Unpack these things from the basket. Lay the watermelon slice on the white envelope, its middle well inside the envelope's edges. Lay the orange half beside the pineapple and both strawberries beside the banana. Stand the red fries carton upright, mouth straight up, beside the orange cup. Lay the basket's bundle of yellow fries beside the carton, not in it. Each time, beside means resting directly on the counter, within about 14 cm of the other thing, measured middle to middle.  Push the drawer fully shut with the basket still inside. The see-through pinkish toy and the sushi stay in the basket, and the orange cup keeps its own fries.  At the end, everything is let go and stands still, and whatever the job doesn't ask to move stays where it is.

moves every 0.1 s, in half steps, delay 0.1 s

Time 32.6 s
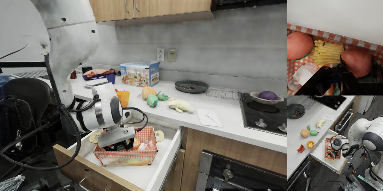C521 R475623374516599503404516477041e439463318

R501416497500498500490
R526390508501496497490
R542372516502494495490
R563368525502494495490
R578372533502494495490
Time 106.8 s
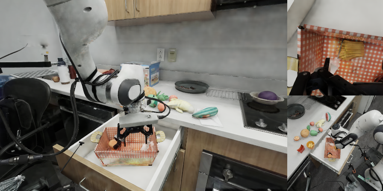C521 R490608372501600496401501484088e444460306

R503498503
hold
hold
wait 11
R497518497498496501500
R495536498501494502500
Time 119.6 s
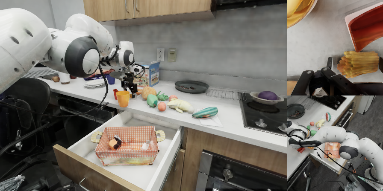C521 R475589471501600507432495573080e441506352

hold
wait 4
R502474499
R503446501
R501418502
R502398504
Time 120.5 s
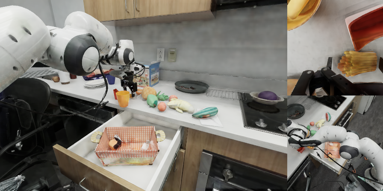C521 R474582470501600506432496573080e441502350

R501384493
R500378480
R500402456502500499508
R498428431500500500508
R496452412498500501507
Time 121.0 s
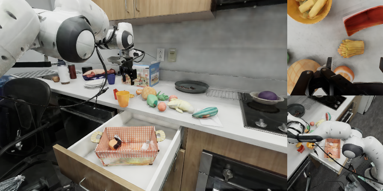C521 R474563466501600507432495573088e440493346

R497476429
R495488424500498500500
R492496418497494499500
R493500409497492499500
R495498430
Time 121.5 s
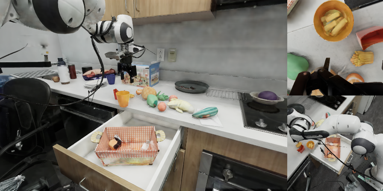C521 R474560449499600503430497571088e440476334

R496500427500496500500
R495502424500496500500
R495504415500496500500
R497502438
R497502434504496498500
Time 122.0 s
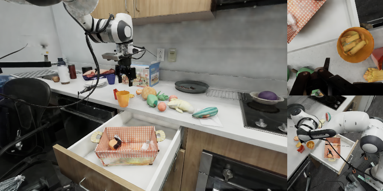C521 R473561435497600499428499570088e438467325

R495504430504496498500
R496508421504494498500
R498504442505496498500
R498504440505496498500
R495504434505496498500
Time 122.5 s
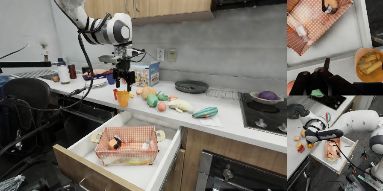C521 R472563419496600496426500568088e434459315

R496508425504496498500
R498504446505496498500
R499504444505496498500
R499504439505496498500
R500508430504496498500
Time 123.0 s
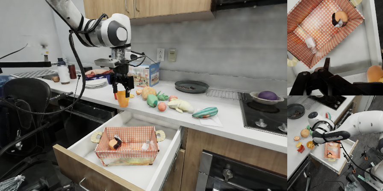C521 R471566404495600494425500566088e429455307

R502504449505496498500
R503504448505496498500
R504506444505496498500
R503510433505494498500
R507504451507496497500
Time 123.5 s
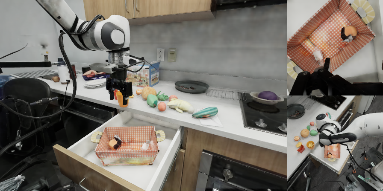C521 R469569390493599492424500565088e423451300

R508504448507496495500
R506506445507496495500
R506510434505494496500
R509506455505496496500
R510506452505496496500
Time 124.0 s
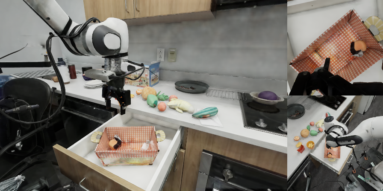C521 R468573375493599490422501563088e418449294

R510508448507494497500
R509512437505494498500
R511506456507496495500
R512508453507496495500
R511510451507494495500
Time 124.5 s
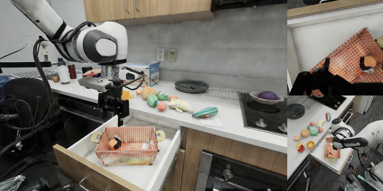C521 R467577362491599488421501561088e413448289

R511514441505494496500
R513508459507496495500
R514510457507496495500
R514512452505494496500
R513518440505494496500
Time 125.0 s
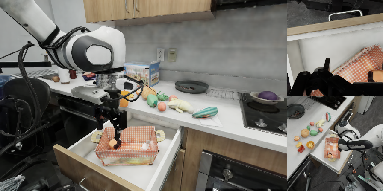C521 R466582348490599486420500560088e409448284

R516510458505494496500
R517514455505494496500
R518516453504492494500
R521522443502490495500
R524514459502492495500
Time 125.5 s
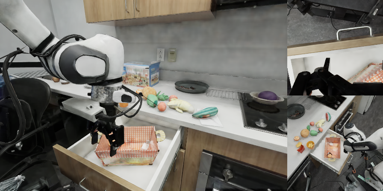C521 R464587335487598485419498558088e406448281

R526518454501490493500
R528524450499488494500
R528532440499488492500
R529524457499490492500
R531534460499488494500
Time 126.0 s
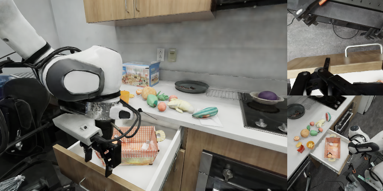C521 R463594323486597483417498556088e406448280

R531538467498486495500
R532544468498486495500
R533546475497488497500
R534546492498490496500
R536542506500492496500
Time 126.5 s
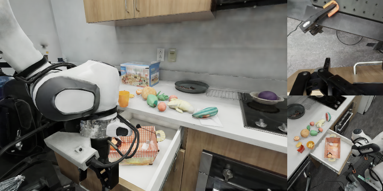C521 R462601315486597479415499552088e410448282

R537538514500492496500
R536532517500494496500
R537528519500496496500
R538524523502496495500
R541524524501498493500
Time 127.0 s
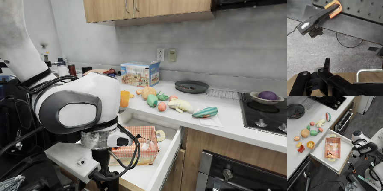C521 R462606314486597479413498550088e416448286

R541524524501498493500
R541520524501498493500
R539514524502498495500
R540508526502498495500
R543504527501498493500
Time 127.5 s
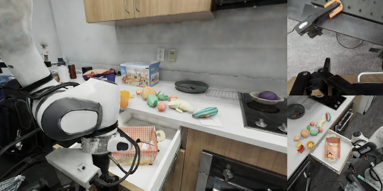C521 R461609313485596478413498550088e420448288

R543502527501498493500
R543502527501498493500
R536504521
R523506514
R511506506
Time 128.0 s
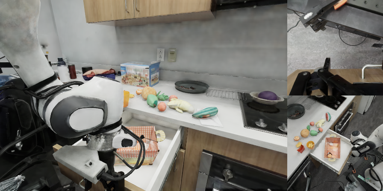C521 R466609316488597479413500549088e422449289

R503504501
hold
R497496499
R497494499
R497494499
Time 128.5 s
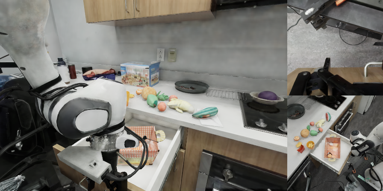C521 R467610317488597479413500549088e424449290

R497494499
R497494499
R497494499
R497494499
R497496497
R495498498
R494500496
R495500498
R495500498
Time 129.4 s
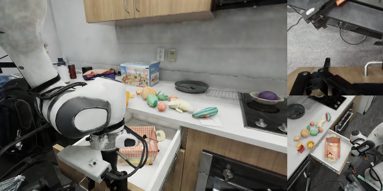C521 R467609317489597479413501549088e424449290

hold
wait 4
R506500515
R513500525502500499500
R521500537504500498500
R526502545
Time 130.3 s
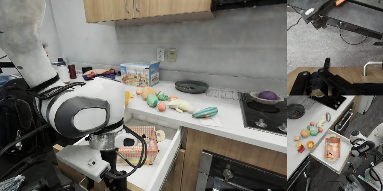C521 R467609318489597479412501548088e423449290

R529504551505502498500
R528508553
R533512564510504498500
R539516579517504495500
R551518602525502491500
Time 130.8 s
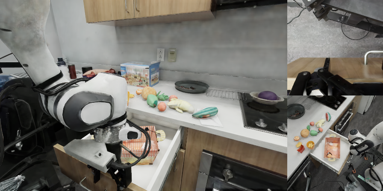C521 R472608324493598483413502549088e425450291

R562520617532500488500
R556518608528500490500
R557520610528500490500
R557520610530500489500
R551520596526500491500
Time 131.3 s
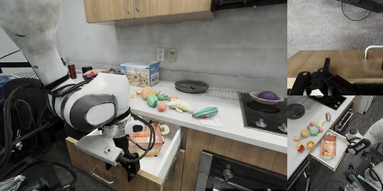C521 R480609339502600499413502549088e430451294

R552520599526500491500
R556520602528500490500
R554518592526500491500
R559518599527500488500
R565518603529500487500
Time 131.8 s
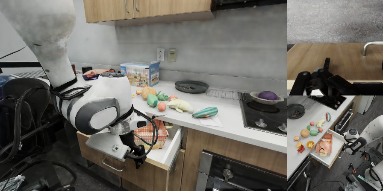C521 R485609351508599511413502549088e435454298

R557518591526500489500
R562520595527500488500
R564520601529500487500
R559520590526500489500
R562522595527500488500
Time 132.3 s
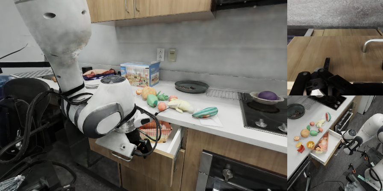C521 R493610365517595527413502549088e444459303

R566522600529500487500
R559522590526500489500
R563522594527500488500
R566522600529500487500
R560522587527500488500
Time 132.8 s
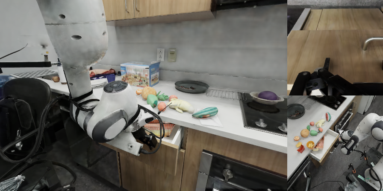C521 R499610377523589539413501549088e452465307

R565522594529500487500
R568522599530500484500
R562522586527500486500
R562522586525500487500
R562522586523500488500
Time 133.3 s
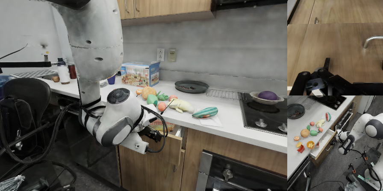C521 R507611391530580552413500550088e461474312

R558522582518500490500
R555520576512500493500
R552518573508500494500
R549518568507500495500
R547518562
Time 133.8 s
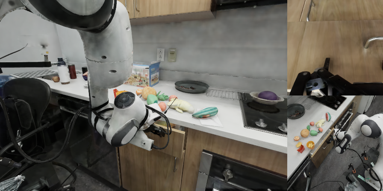C521 R512611401532576556413500549088e465480315

R545518557
R541518548
R537520540
R536520537
R534520533
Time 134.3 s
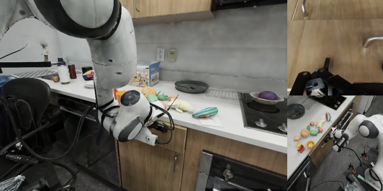C521 R516611408532575557413500549088e466482317

R529520527
R529520527
R529520527
R528520523
R528520525
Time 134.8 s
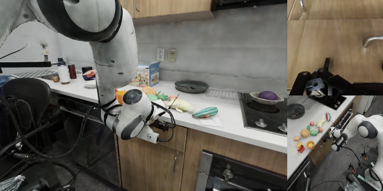C521 R518611411532575557413500549088e466483318

R529520527
R528520525
R527520521
R525520517
R523520514
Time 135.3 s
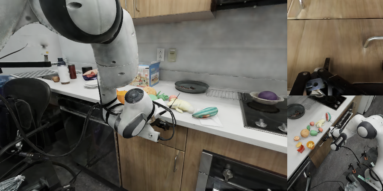C521 R519611412532575558413500549088e466484319

R523520512
R519520509
R518518507
R517514508
R515510509
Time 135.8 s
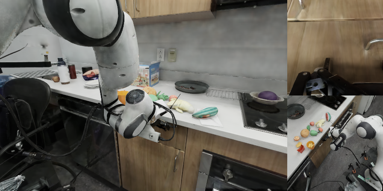C521 R520613413532576557413500549088e466486320

R515506509
R513502510
R511498510
R511496510
R511496510
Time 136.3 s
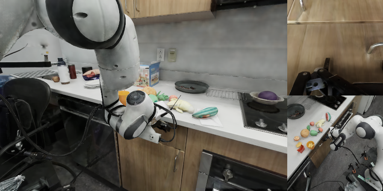C521 R520614412532576556413500549088e466485320

R511496510
R502486490498500501500
R493476468497500503500
R482462449493500505500
R470450428490500507500
R455436408483500512500
R438428394476500515500
R424410381471500519500
R431428397476500515500
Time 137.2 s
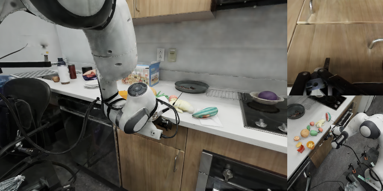C521 R518604404528582549413501549088e460474313

R425420389474502516500
R421418380470502517500
R416410369468502521500
R432430386473502514500
R449458404481502506500
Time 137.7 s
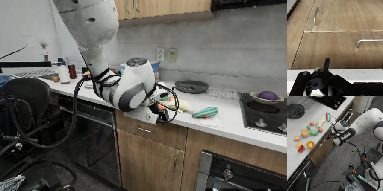C521 R511589394520590539413498549088e449461303

R460492424486502502500
R463514440490502502500
R469520450491502504500
R474516455493502503500
R479510461495502502500
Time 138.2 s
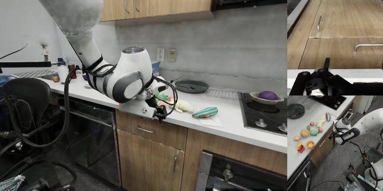C521 R508588387519592535413499549088e442456298

R483504470
R489500481
R494498492
hold
R500500504
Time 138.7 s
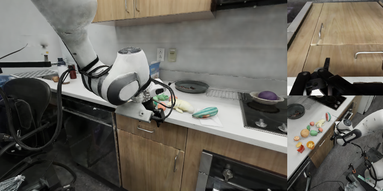C521 R506588384519592534413500550088e440455297

R502500505
R502502505
R502502505
R502502505
R502502505
R502502505
R502502505
R502502505
R502502505
R502502505
R502502505
R502502504
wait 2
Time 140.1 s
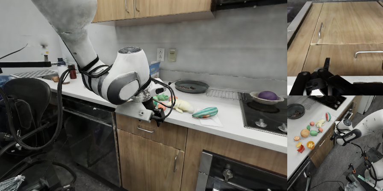C521 R506588384519592534413500550088e440455297

hold
hold
hold
hold
hold
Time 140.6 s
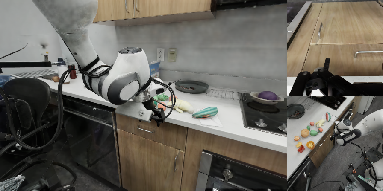C521 R506588384519592534413500550088e440455297

hold
hold
hold
hold
hold
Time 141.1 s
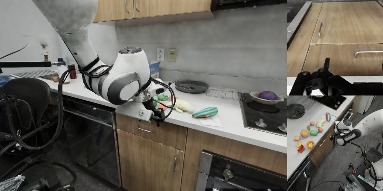C521 R506588384519592534413500550088e440455297

hold
hold
hold
hold
hold
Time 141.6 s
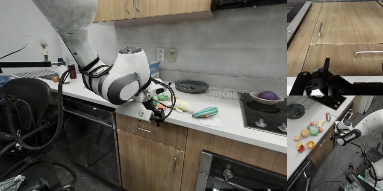C521 R506588384519592534413500550088e440455297

done
